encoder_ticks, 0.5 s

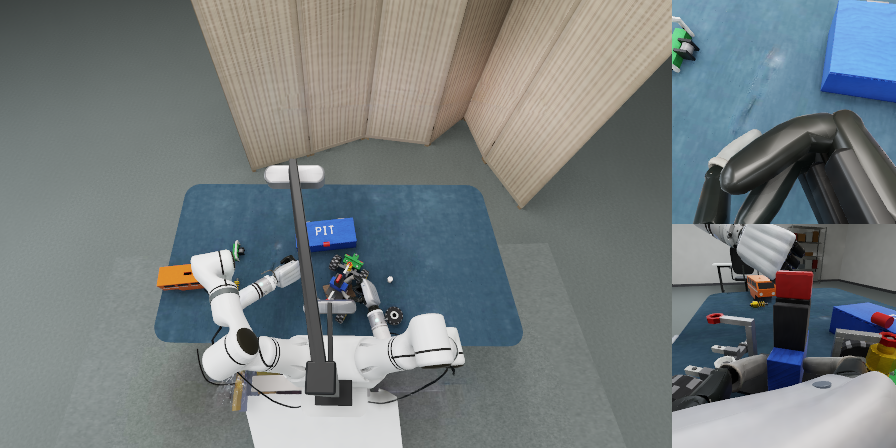R joints 4 -123 0 -75 -86 75 9, 276 -40 84, 29 95 -15, 96 -29 1, 31, tips -1 93 126, -16 121 152, -14 79 81, -30 80 71, -46 83 61. L joints -66 -90 43 -96 68 89 80, 361 187 105, 53 20 -82, 28 -96 -5, 42, tips 1 86 129, 20 125 149, 18 80 81, 34 81 71, 54 79 71. Camera -100 -13 1288, 48 0 -88, -2 -100 -1
2097,646,2049,1199,1073,2902,2154,31,-1,93,126,-16,121,152,-14,79,81,-30,80,71,-46,83,61,1298,1023,2537,956,2821,3064,2963,42,1,86,129,20,125,149,18,80,81,34,81,71,54,79,71

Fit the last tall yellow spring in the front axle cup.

2099,649,2049,1197,1077,2897,2151,0,-1,93,126,-16,121,152,-14,79,81,-30,80,71,-46,83,61,1374,1049,2598,1024,2888,3086,2872,48,1,87,129,20,124,149,18,80,81,33,81,71,54,79,71
